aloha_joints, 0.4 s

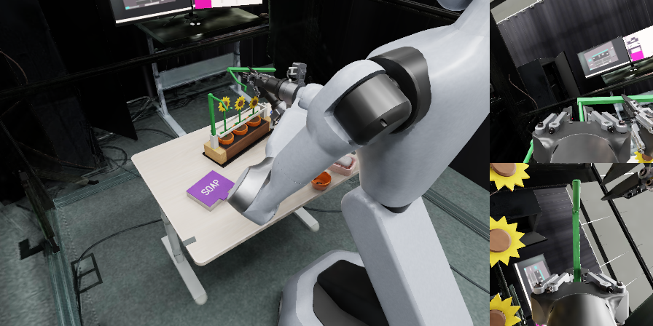R joints -18 70 -53 66 -10 -20 62, 672 -22 295, 85 19 49, -40 -38 83, 12. L joints 36 -70 27 -111 -30 36 -75, 575 69 341, 98 18 -5, 16 -93 -34, 22. Camera -252 611 825, 62 -41 -67, -56 -83 -1
[0.629, -1.228, 0.467, -1.933, -0.518, 0.635, -1.303, 0.25, -0.311, 1.228, -0.924, 1.152, -0.172, -0.345, 1.089, 0.13]

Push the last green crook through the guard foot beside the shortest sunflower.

[0.528, -0.944, 0.387, -2.166, -0.865, 0.736, -1.106, 0.26, -0.320, 1.209, -0.906, 1.196, -0.133, -0.303, 1.074, 0.00]
